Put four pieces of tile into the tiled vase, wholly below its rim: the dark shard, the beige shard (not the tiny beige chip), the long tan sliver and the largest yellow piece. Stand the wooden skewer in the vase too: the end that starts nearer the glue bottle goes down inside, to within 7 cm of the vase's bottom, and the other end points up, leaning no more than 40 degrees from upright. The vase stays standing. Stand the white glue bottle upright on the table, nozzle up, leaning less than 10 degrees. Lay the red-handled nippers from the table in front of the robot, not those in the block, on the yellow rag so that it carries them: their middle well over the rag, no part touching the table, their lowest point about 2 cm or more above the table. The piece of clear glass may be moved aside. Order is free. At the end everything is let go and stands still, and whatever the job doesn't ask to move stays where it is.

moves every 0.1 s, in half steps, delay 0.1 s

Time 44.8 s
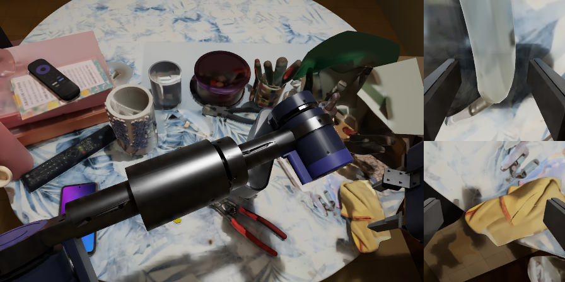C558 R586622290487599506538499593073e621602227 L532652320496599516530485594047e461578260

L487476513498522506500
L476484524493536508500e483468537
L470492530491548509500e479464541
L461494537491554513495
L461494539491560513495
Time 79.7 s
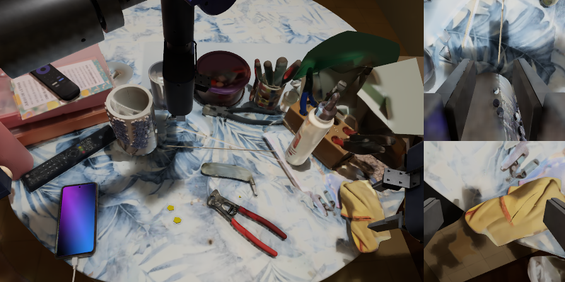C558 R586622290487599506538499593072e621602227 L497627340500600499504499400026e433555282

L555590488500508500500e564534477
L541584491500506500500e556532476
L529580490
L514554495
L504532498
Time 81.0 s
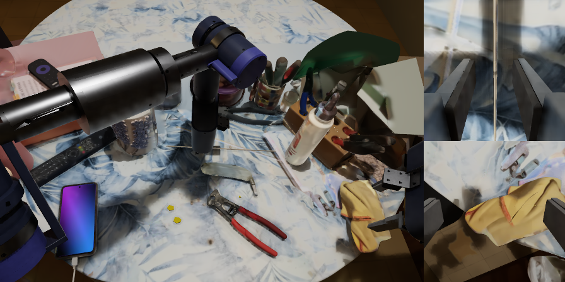C558 R586622290487599506538499593072e621602227 L507653338500600499500499400026e448563276

L500502500
L500504500
L500506500
L500506500
L502504500
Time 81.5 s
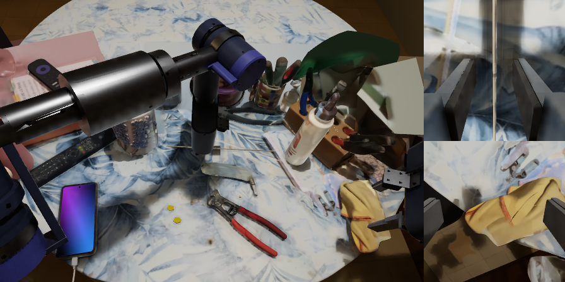C558 R586622290487599506538499593072e621602227 L507654338500600499500499400026e448563276

L502504498
L500506500
L500506500
L500504500
L500504500
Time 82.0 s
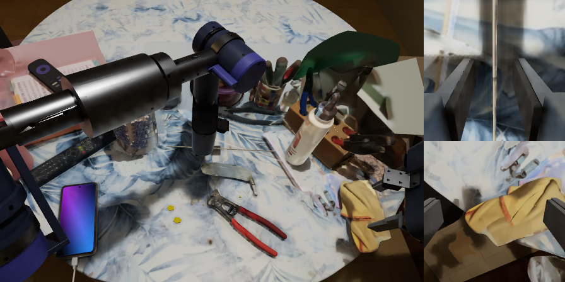C558 R586622290487599506538499593072e621602227 L507655338500600499500499400026e449564275

L500506500
L500500500
L500500500
L496500500
L498496498
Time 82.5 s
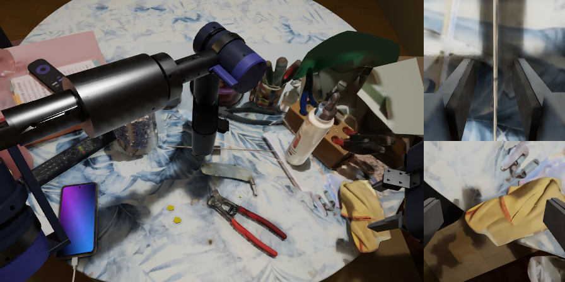C558 R586622290487599506538499593072e621602227 L507655338500600499499499400025e449564275

hold
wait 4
L500502500
L500502500500500500495
L500500500500500500495
L500500500500500500494
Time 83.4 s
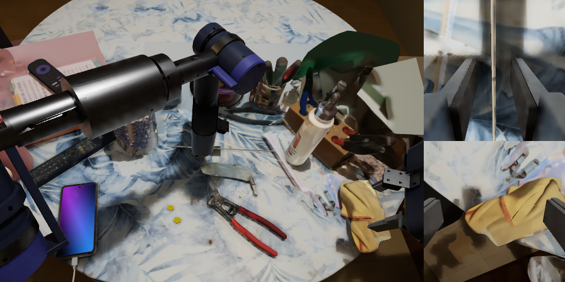C558 R586622290487599506538499593072e621602227 L507655338500600500499500400022e448564275

L500502500500500500494
L500500500500500500494
L500500500500500500494
L500500500500500500495
L500500500500500500495
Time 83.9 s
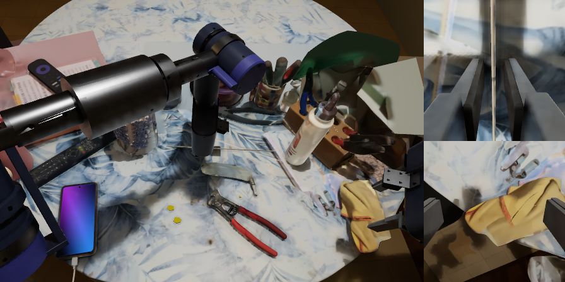C558 R586622290487599506538499593072e621602227 L507655338500600500499500400013e448564275

L500500500500500500495
L500500500500500500495
L500500500500500500495
hold
hold
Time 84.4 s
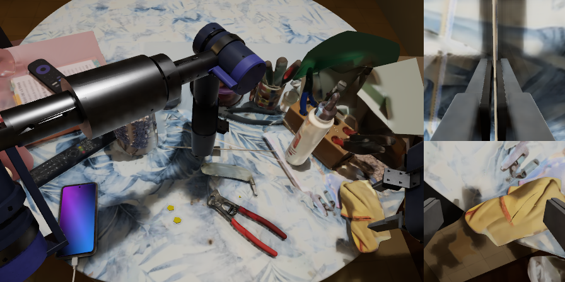C558 R586622290487599506538499593072e621602227 L507655338500600500499500400003e448564275

hold
L500500500500500500507
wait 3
L502490500
L502478500502502502500
L504450502504506506500
L506426502505506508500
L504408506509510513500
L497398508511514515500
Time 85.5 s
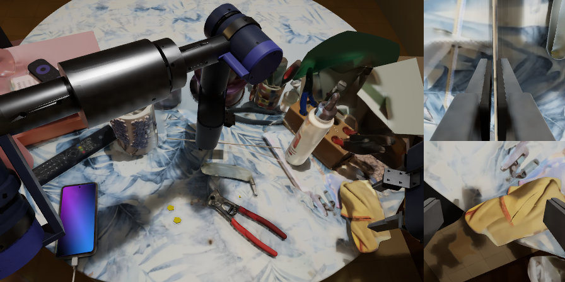C558 R586622290487599506538499593072e621602227 L509643337495600502495502400003e447560278

L487396511513518519500
L477398514514520523500
L468400520518522525500
L460404523520526528500e495474514
L450410526522528532500e487478511
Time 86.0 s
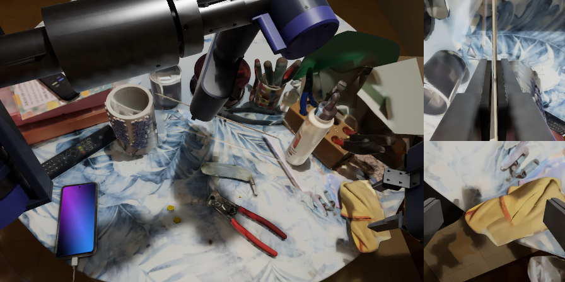C558 R586622290487599506538499593072e621602227 L502616341476595519474512404003e446550283

L444414526522528534500
L440414528523528536500
L440414530523530536500
L440414530524530534500
L440414530524530534500
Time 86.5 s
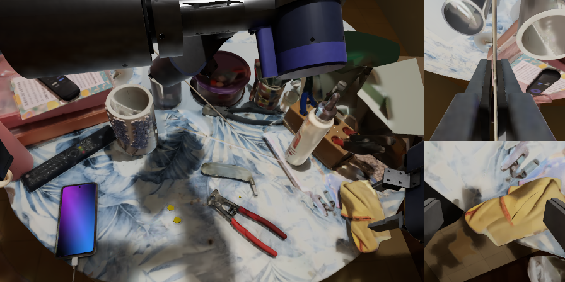C558 R586622290487599506538499593072e621602227 L487592348457577547443518420003e438542287

L440418530524528534500
L442418528522528532500
L447434518520526532500
L451450510520524530500e438488495
L454468499520526530500e433500489
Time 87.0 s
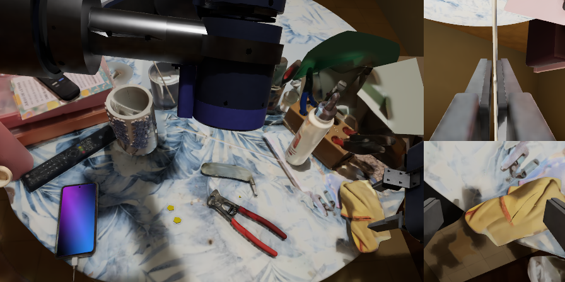C558 R586622290487599506538499593072e621602227 L472572355454550573419511442003e422534289

L455478489522528532500
L467490489514520523500
L478496494509510513500
L490498497504504506500
Le494510496
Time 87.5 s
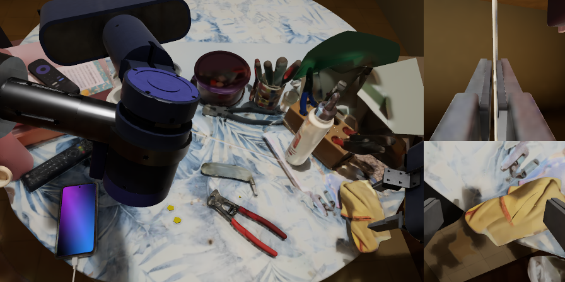C558 R586622290487599506538499593072e621602227 L464568353460530587409500458003e409533286

Le496512496
hold
hold
hold
L500514500
L500526500
